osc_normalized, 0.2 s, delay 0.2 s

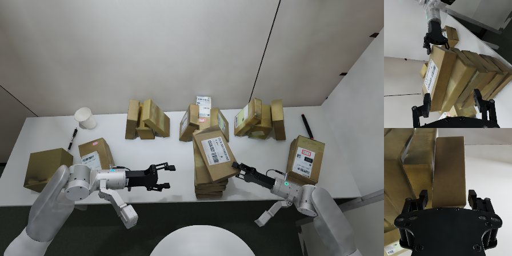R 367 -118 282, 40 92 2, 0 -2 100, 60. L 314 109 352, 18 -89 -43, -48 30 -83, 70. Camera 105 -3 1030, 50 5 -87, 2 -100 -4

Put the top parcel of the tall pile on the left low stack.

[-0.001, 0.002, 0.003, -0.006, 0.001, 0.001, 1.00, 0.120, 0.058, 0.071, -0.008, -0.067, 0.020, -1.00]
